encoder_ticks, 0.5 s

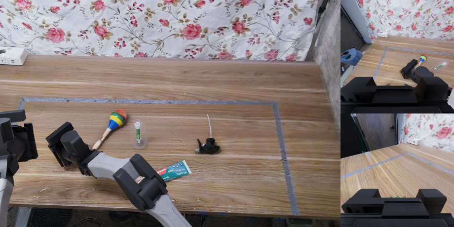R joints 52 147 110 13 -1 0, 419 282 11, 56 72 -41, 79 -61 -1, 34. L joints 11 56 66 -45 0 0, 275 301 253, 81 14 -57, 17 -99 0, 43. Camera -330 -138 1166, 63 2 -77, 3 -100 0
2638,3722,3300,2194,2040,2051,34,2170,2689,2801,1541,2053,2053,43

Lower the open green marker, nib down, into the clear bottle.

2638,3508,3151,2143,2041,2051,34,2170,2689,2801,1541,2053,2053,43
